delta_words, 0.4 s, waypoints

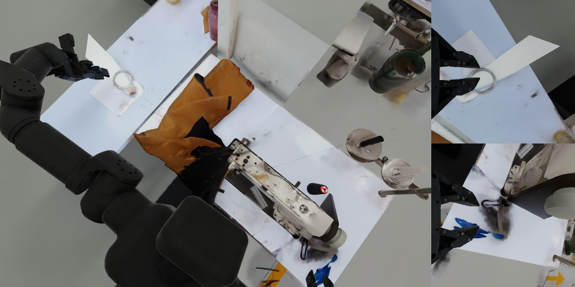R 403 1001 -333, 16 87 46, 94 0 -33, 49. L -505 992 510, 17 93 31, 95 -25 21, 25. Camera 1076, 0 98 19, 100 0 0

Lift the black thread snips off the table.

R left 32 down 3 away 58 tipaway 5 ccw 6 tipright 1 close 3 L right 0 tipaway 0 open 1
